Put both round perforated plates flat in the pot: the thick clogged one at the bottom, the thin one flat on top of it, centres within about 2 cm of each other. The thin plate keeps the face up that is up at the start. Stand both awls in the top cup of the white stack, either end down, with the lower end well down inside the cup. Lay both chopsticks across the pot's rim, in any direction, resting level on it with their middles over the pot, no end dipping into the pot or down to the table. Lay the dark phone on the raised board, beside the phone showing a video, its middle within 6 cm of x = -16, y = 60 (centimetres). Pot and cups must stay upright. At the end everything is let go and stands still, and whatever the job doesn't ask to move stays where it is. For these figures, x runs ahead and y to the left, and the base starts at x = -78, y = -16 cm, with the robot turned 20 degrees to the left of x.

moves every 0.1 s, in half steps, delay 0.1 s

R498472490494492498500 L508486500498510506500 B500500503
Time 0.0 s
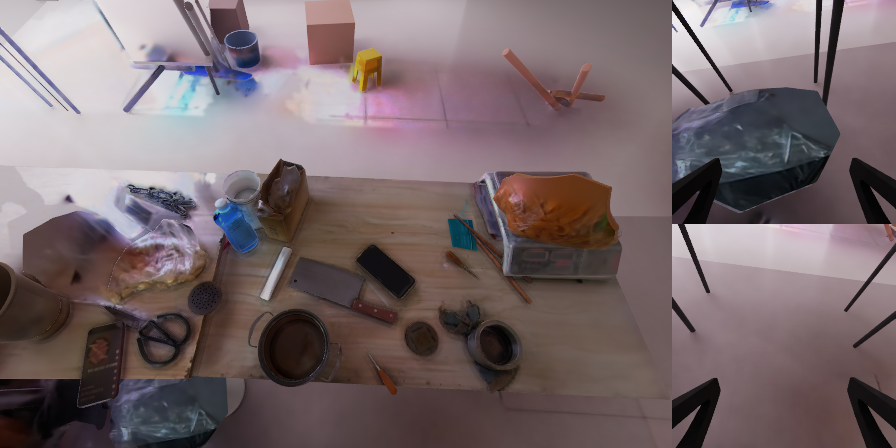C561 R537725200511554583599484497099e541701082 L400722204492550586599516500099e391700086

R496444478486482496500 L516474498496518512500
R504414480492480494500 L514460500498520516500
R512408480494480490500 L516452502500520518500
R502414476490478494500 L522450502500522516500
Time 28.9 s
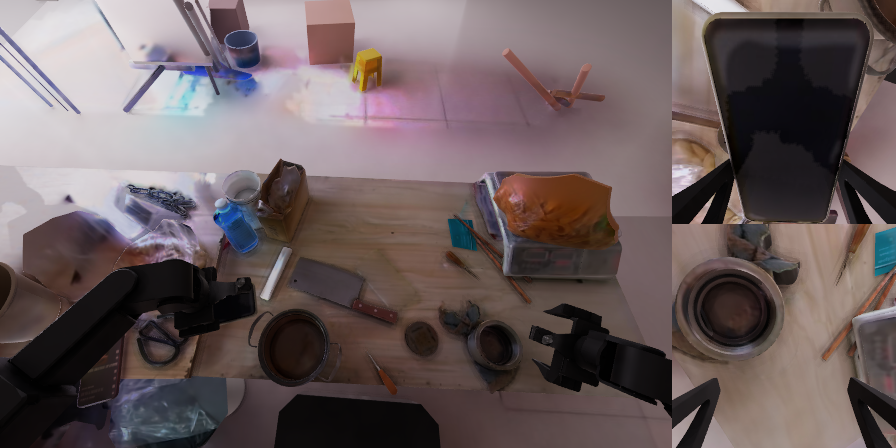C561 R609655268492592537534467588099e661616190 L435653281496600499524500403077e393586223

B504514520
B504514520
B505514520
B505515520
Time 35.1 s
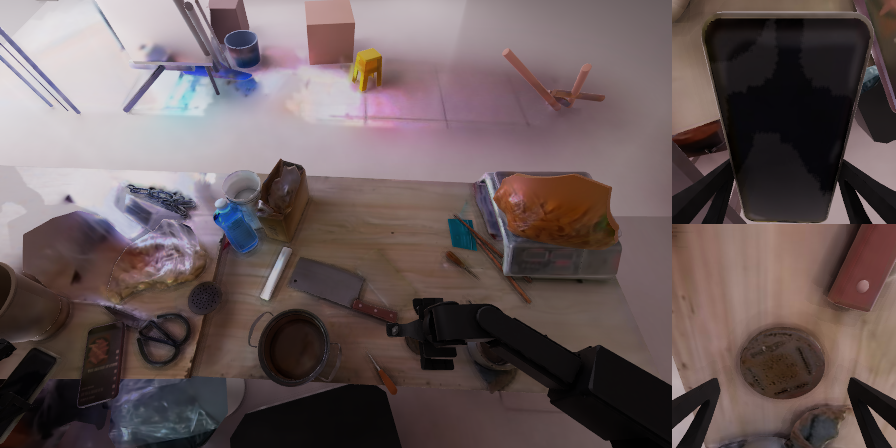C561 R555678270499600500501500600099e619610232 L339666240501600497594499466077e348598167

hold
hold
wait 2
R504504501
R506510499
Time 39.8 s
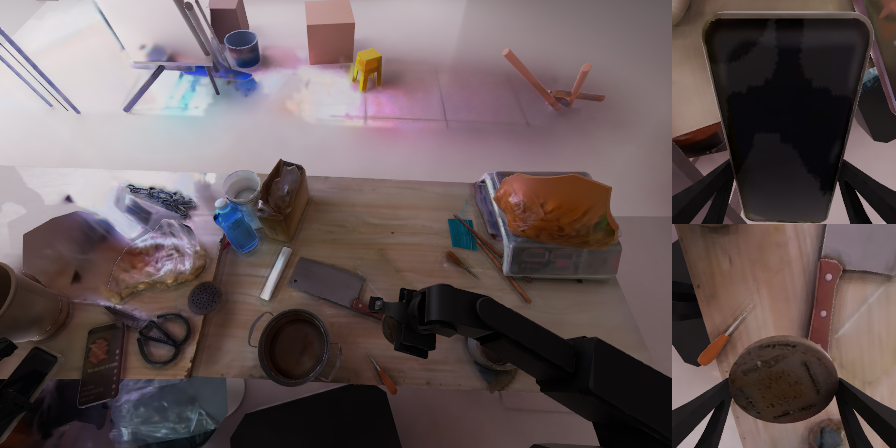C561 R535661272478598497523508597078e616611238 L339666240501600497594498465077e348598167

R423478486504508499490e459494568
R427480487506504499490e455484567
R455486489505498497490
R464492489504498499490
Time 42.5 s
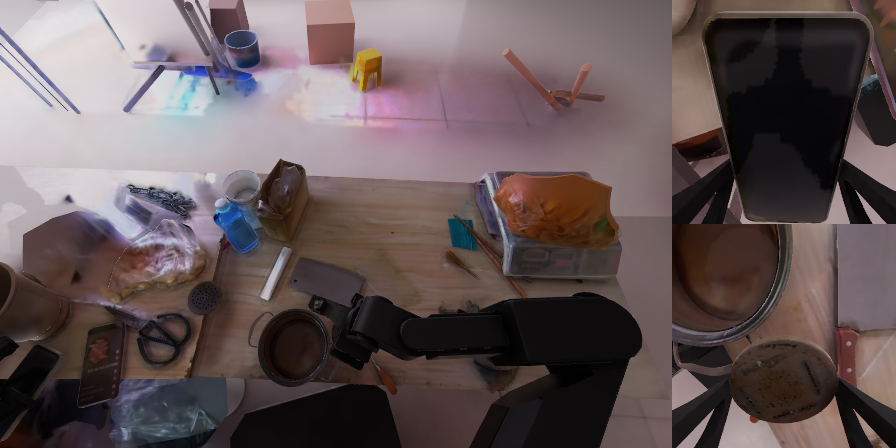C561 R508658269484599503545504589078e592601266 L339668242501600499594499465077e348598169

R423506479498512489490e374460571 L493540521500502502490
R430506485496516489490e378454555 L491522522
R433504494501516486490 L494512525e499510529
R427508495498518489490 L497504528e500512527
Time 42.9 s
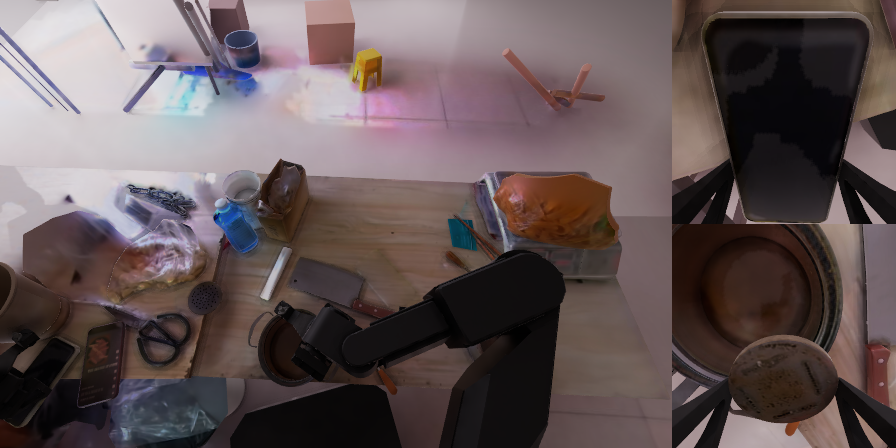C561 R493659264493600502554502584078e568596279 L338675246500600499593499463077e348598176

R427510497498520491490 L499504531
R442526501497518495490e411502520 L497498522
R455540499497512497490e435514513 L499494514
R482550508499510496490 L499496504
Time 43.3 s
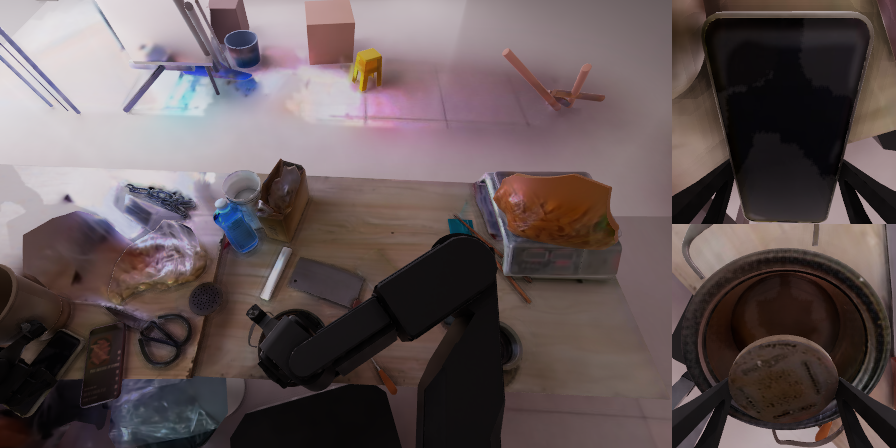C561 R481662262498600502562500578078e548595285 L338676250500600498593500463077e348599181

R492554508497506497490 L498496501
R499556504496504499490 L498498501
R499536506 L498496501
R499530506
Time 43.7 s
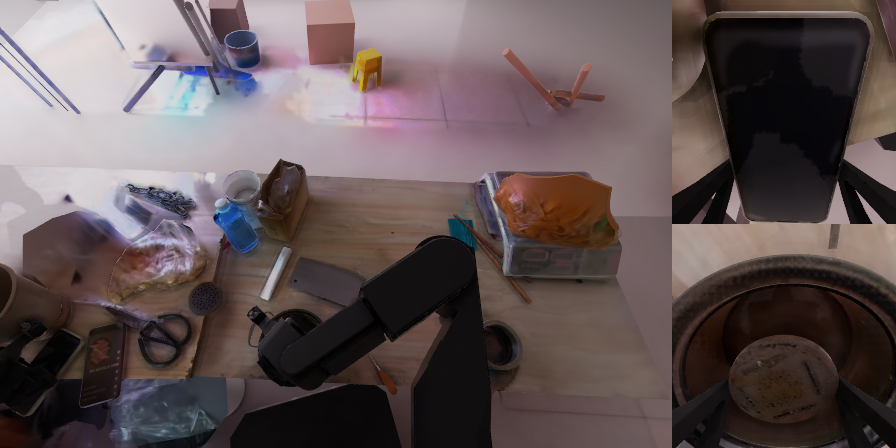C561 R480670262500600501564499577078e543599286 L338676251500600498593500463077e348599181

R498530508
R499534506
R499530504
R497526505
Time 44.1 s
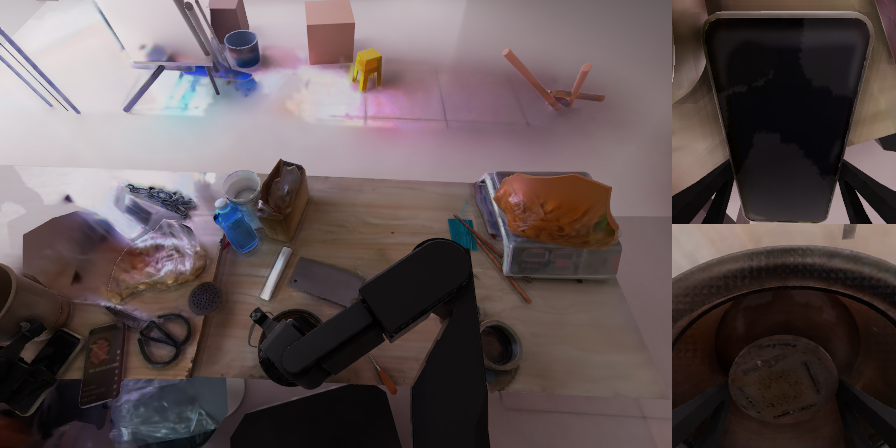C561 R480673263500600501564499577078e543602287 L338676251500600498593500463077e348599181

R497526505
R497528503
R499526504
R497520503
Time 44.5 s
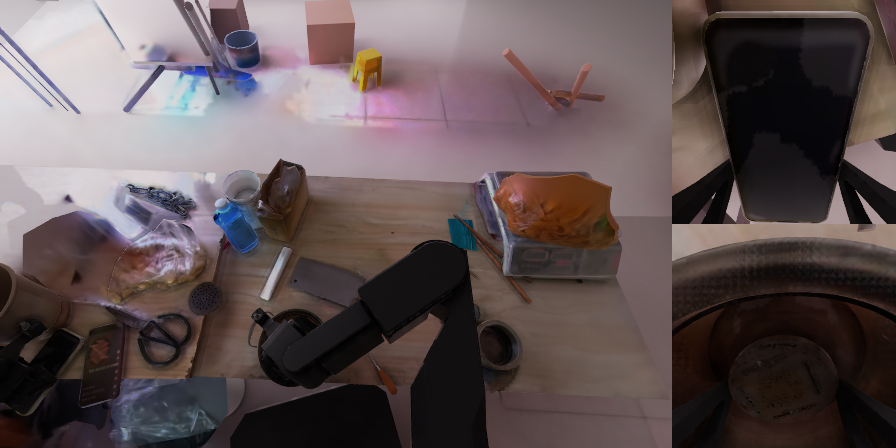C561 R480676263500600501564499577078e543604287 L338676251500600499593500463077e348599181

R497514505
R497512505
R497512505
R497512503
R497512503
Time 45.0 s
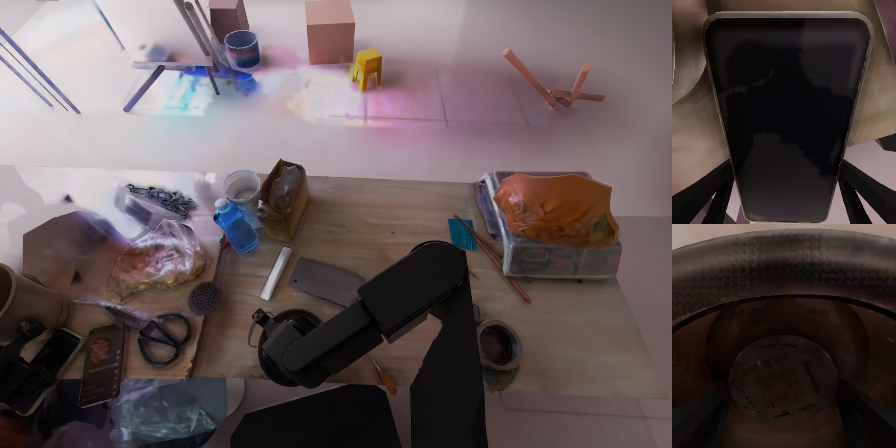C561 R480677263500600501564499577078e543605287 L338676251500600499593500463077e348599181

R500508502
R499504504
hold
hold
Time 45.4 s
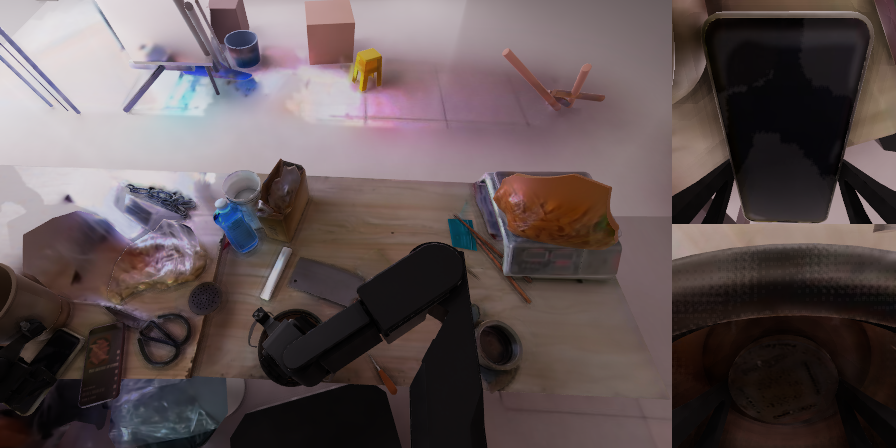C561 R480678263500600501565499576078e543606287 L338676251500600499593500463077e348599181

hold
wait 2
R500498500500502500514 L500500500500500502515
R500498500500500500509 L500500500500500502515
R500498500500500500507 L500500500500502500513
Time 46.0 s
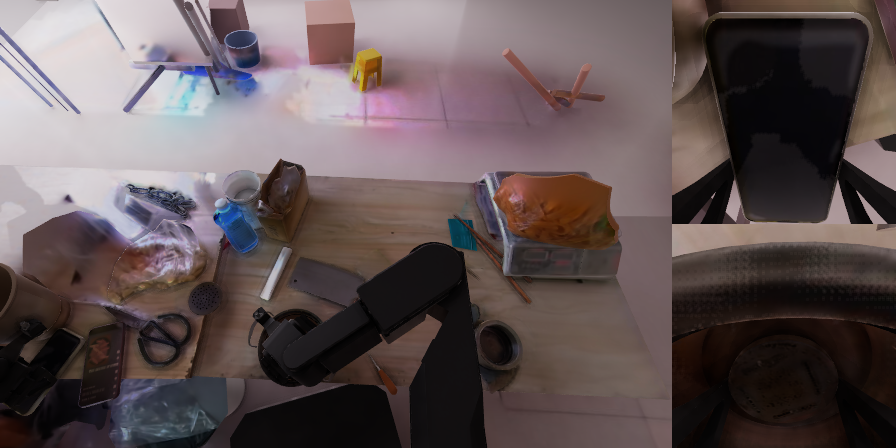C561 R480678263500600501565499576083e543606287 L338676251500600499593500463083e348599181

hold
R500450500 L517464490500506500500
R500402498 L533428483502510499500
R501376504 L569416494509518496500
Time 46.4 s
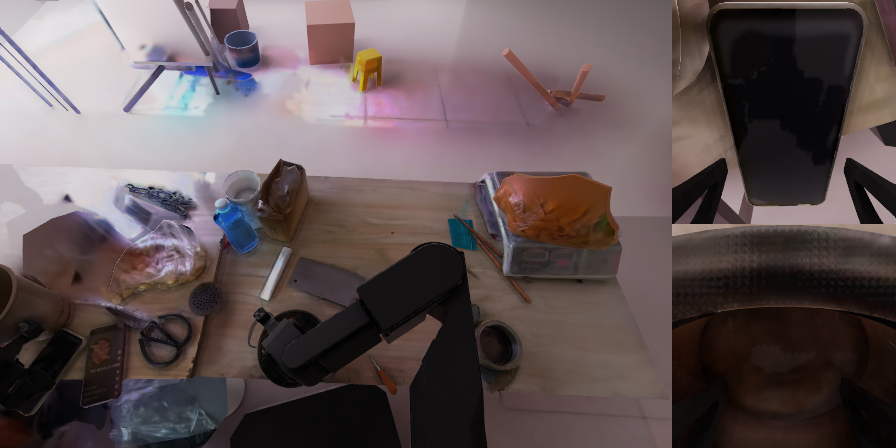C561 R480675263502600499566499575086e543604287 L338672249499600497592500462090e348599179

R507382504505498505500 L586432500511522496500
R543430494500500500492 L596466513505518495500
R563458495500502500492e570452476 L584482527505506497500
R579478486497502497489e580464474 L576498533500500498500
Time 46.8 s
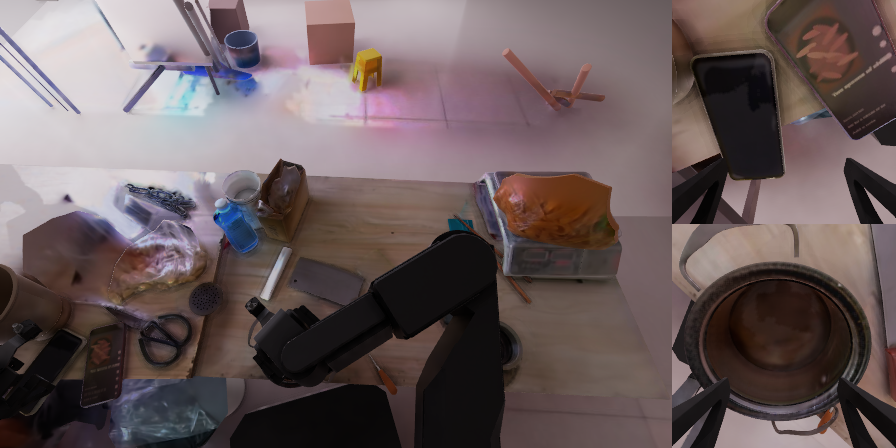C561 R483658263501600499566500575080e549591284 L350662250500600502590501457090e348597173

R580480491500502498494 L583500541500502498500
R581492487497504495490 L581502540500502500500
R584496483498504493493 L578506535498502500500
R578502486499506494490 L578510533499502498505
